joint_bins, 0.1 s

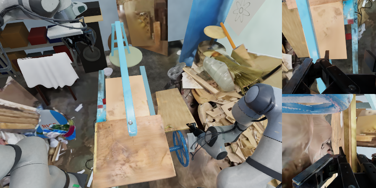R joints -22 52 16 -135 153 123 -107, 500 -304 -137, 78 36 -52, 47 23 85, 15. L joints -63 -18 50 -103 6 98 -21, 516 317 460, 7 -16 -98, -13 98 -17, 66. Camera -111 -18 940, 63 7 -77, 11 -99 0

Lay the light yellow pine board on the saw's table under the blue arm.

126 122 129 128 123 135 133 0 128 128 128 128 128 128 128 192
